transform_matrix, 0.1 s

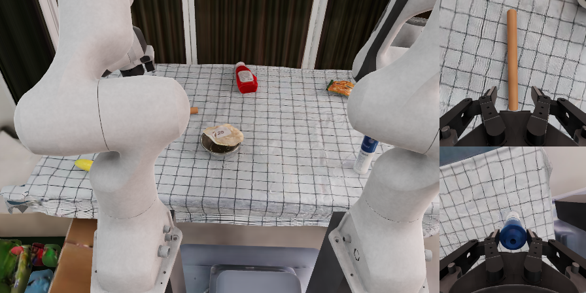R 376 -365 173, 1 0 -100, -96 29 0, 47. L 618 351 85, 2 -20 -98, -98 -18 2, 60. Camera -447 65 903, 71 2 -70, 2 -100 0
right matrix: -0.292 -0.956 0.006 0.376 -0.956 0.292 0.004 -0.365 -0.006 -0.004 -1.000 0.173; gripper: 0.047
left matrix: 0.176 -0.984 0.021 0.618 -0.963 -0.177 -0.203 0.351 0.203 0.015 -0.979 0.085; gripper: 0.060

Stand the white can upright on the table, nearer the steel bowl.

right matrix: -0.245 -0.969 0.005 0.377 -0.969 0.245 0.005 -0.336 -0.006 -0.004 -1.000 0.201; gripper: 0.007
left matrix: 0.185 -0.982 0.033 0.621 -0.960 -0.188 -0.207 0.346 0.210 0.007 -0.978 0.061
